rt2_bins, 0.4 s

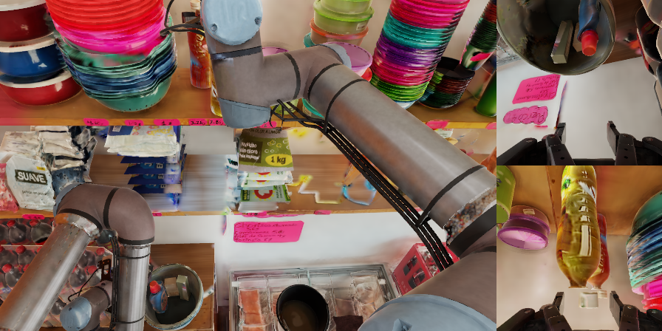R 584 20 603, 92 8 -38, -9 100 0, 60. L 457 300 -208, 75 -36 -55, 37 92 -9, 54. Camera -112 2 863, 71 -7 -70, -5 -100 5

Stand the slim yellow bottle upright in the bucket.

0 129 128 128 128 128 128 80 123 146 221 135 162 138 95
